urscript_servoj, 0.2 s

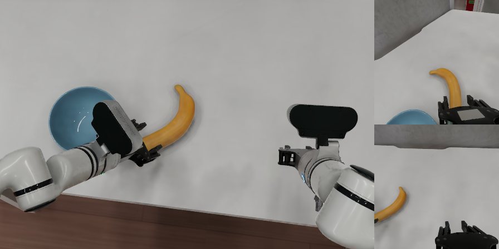R joints 37 89 51 112 32 -83 -116, 364 -167 177, 42 4 -91, 9 -100 0, 31. L joints -26 -91 -37 -85 155 -27 -18, 381 118 82, 49 -38 -78, -72 -68 -12, 49. Camera 95 0 1091, 31 4 -95, 13 -99 0
servoj([0.6534, 1.5549, 0.8906, 1.9477, 0.5525, -1.4461, -2.0194]) # right
rq_move(125) # right
servoj([-0.4465, -1.5802, -0.6473, -1.4880, 2.7033, -0.4650, -0.3223]) # left
rq_move(53) # left

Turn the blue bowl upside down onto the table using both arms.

rq_move(120) # right
servoj([-0.1236, -1.4813, -0.7601, -1.7001, 2.8265, -0.3744, -0.2273]) # left
rq_move(49) # left
